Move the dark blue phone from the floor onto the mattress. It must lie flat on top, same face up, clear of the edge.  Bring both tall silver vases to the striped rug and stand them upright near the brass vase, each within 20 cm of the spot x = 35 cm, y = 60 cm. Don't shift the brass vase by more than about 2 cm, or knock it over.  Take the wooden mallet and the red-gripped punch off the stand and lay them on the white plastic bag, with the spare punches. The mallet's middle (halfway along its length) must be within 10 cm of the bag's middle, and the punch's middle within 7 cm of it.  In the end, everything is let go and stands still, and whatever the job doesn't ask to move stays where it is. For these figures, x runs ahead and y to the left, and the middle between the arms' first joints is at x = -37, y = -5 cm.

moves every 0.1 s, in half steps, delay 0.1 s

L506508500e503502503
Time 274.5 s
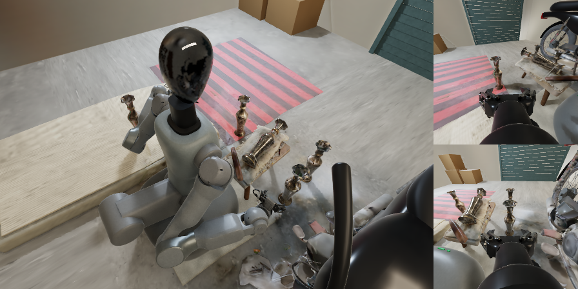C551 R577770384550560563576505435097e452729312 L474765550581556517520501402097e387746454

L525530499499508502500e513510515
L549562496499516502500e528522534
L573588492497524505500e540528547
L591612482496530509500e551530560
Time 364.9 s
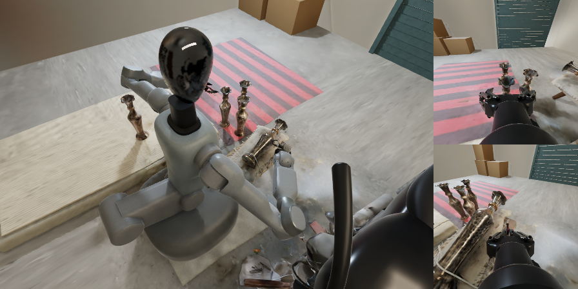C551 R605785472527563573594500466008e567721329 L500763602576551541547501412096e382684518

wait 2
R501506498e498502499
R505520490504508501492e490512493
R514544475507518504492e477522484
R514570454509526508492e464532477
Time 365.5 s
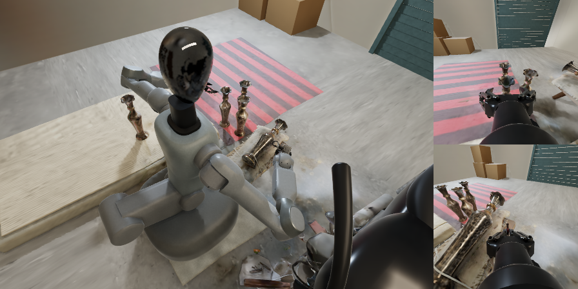C551 R607786471530561574592501462008e565723328 L500763602576551541547501412096e382684518

R523586433509534508492e452538470
R523606406507542510492e442540463
R521620376507550510492e432538457
R513632342505556509492e424534451
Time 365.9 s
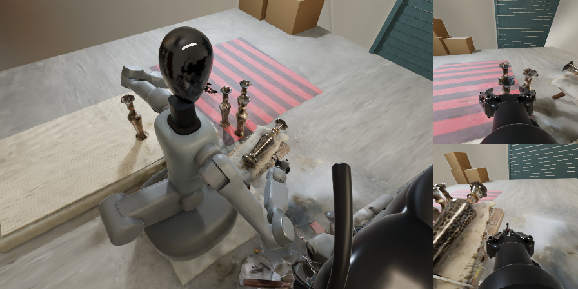C551 R612804455546558567578510438008e555730321 L500763602576551541547501412096e382684518

R498642305498560509492e416526447
R483640272492564509492e411518444
R462632244490566507492e411508442
R441616228485566504492e411498444
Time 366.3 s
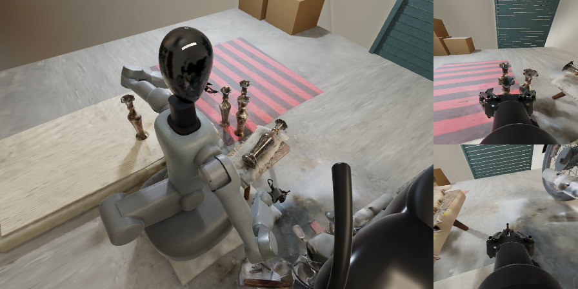C551 R611832412569561540542512410008e538735310 L500763602576551541547501412096e382684518

R421598217480562504492e416488447
R406572227480558502492e424480451
R401548241479552500492e432476457
R400526273479544500492e442474463
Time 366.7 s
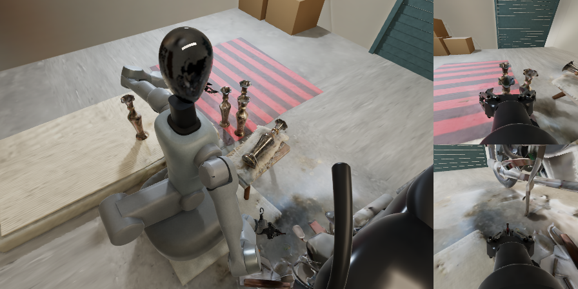C551 R594850354577564498498499400008e521732300 L500763602576551541547501412096e382684518

R411510311481536499492e452476470
R432502363487526499492e467480478
R459500420492516500492e480488487
R485498469496506499492e493496496
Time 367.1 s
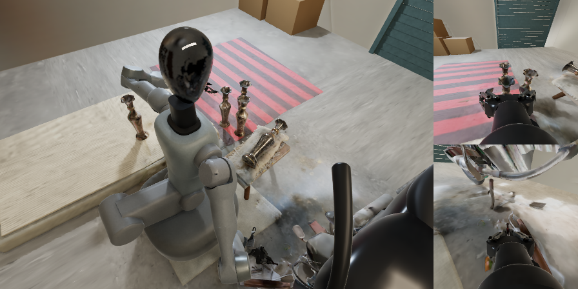C551 R578852319574562473474488404008e512728294 L500763602576551541547501412096e382684518

R497500497
hold
R496502501
hold
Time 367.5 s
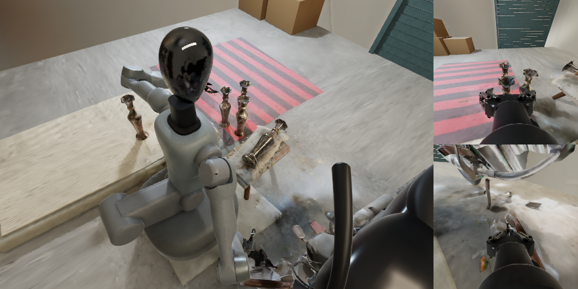C551 R577851317573561471472487405008e511728294 L500763602576551541547501412096e382684518

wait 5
R494518485
R490534472501498502492
R489542468
R493538475e449524512
R496532485e442526515
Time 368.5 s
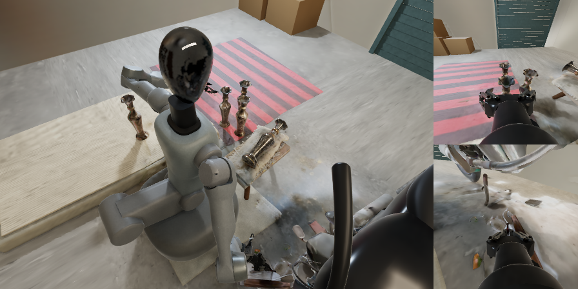C551 R575858313574562472475487404008e509730295 L500763602576551541547501412096e382684518

R496518485
R504512491
R503516497
R503516497e465518514
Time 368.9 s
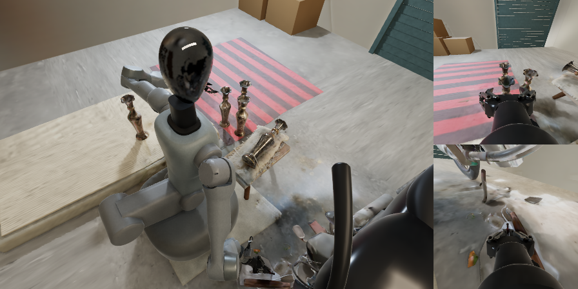C551 R574862311573562472474487404008e502733297 L500763602576551541547501412096e382684518

R501514498e458516514
R498512492
R503510495
R504510499
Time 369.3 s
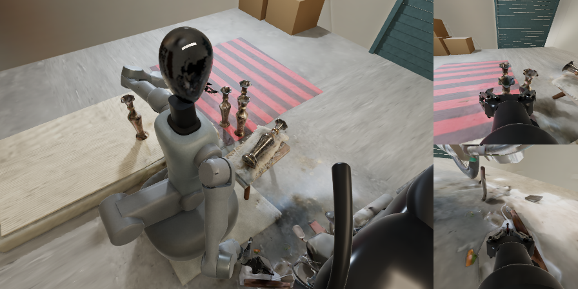C551 R574865311573562472474487404008e497736299 L500763602576551541547501412096e382684518

R504510499e477512513
R504506499e470510513
R500502494
R503500497
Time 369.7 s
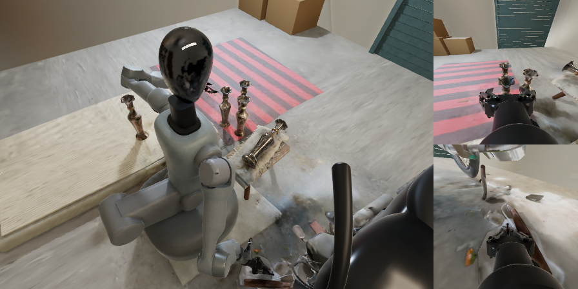C551 R574867311573562472474487404008e494738301 L500763602576551541547501412096e382684518

hold
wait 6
R500500500500500500514
R500500500500500500513
R500500500500500500511
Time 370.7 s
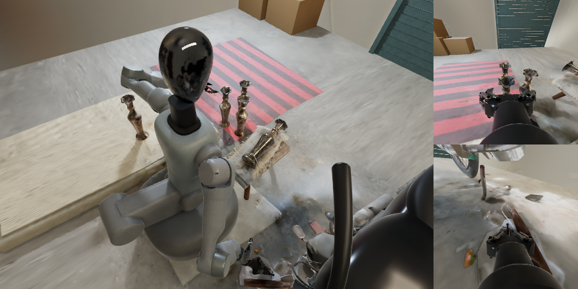C551 R574867311573562471473487404013e493738302 L500763602576551541547501412096e382684518

hold
hold
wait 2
R488464503
R479428506
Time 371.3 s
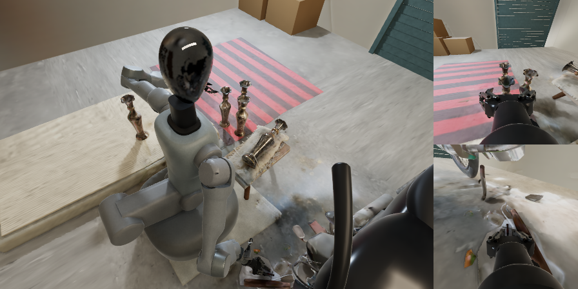C551 R574866311573562471473487405020e493737300 L500763602576551541547501412096e382684518

R482410509
R491408513e481436455
R494406514e479436462
R492406509
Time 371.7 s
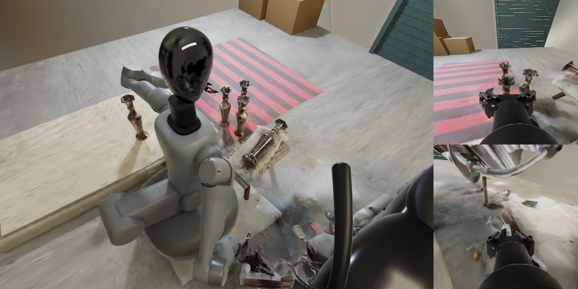C551 R569849311573562471474487405020e490726292 L500763602576551541547501412096e382684518

R502442508
R506480507
R502496501
hold
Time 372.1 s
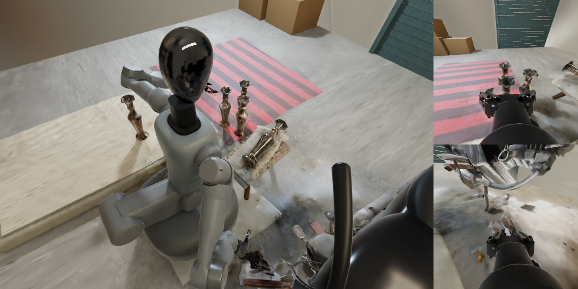C551 R569840313573562472473488404020e490719288 L500763602576551541547501412096e382684518

hold
hold
hold
hold
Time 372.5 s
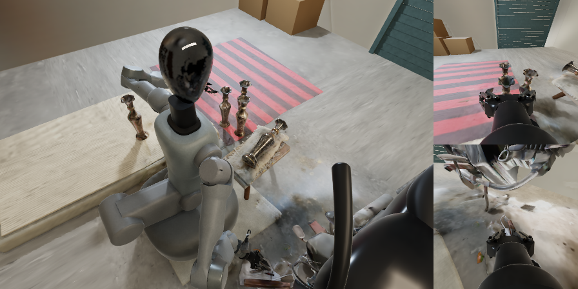C551 R569839313573562471473487404020e490719288 L500763602576551541547501412096e382684518

hold
hold
hold
hold
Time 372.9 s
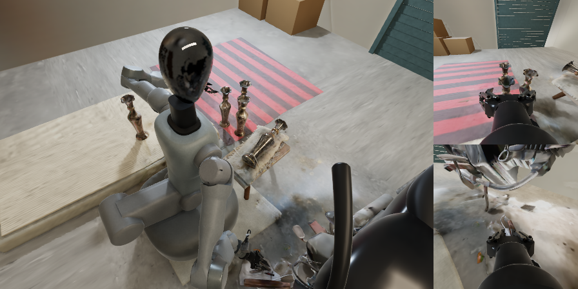C551 R569839313573562471473487404020e490719288 L500763602576551541547501412096e382684518

hold
hold
hold
hold
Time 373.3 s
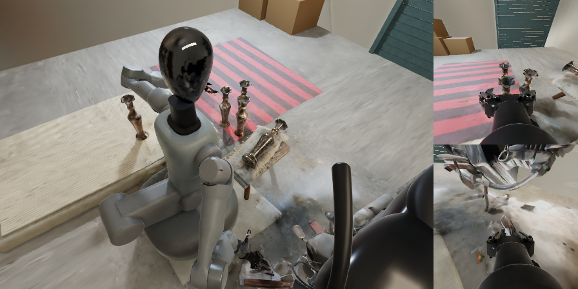C551 R569839313573562471473487404020e490719288 L500763602576551541547501412096e382684518

done
